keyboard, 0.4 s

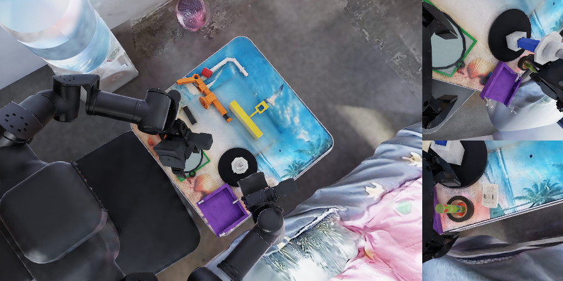R 152 1467 -28, 0 100 0, 37 0 -93, 87. L -72 1437 78, 31 76 -57, -36 -46 -81, 105. Camera 1497, 0 99 12, 100 0 0

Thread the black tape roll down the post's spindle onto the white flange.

R> a1 f18
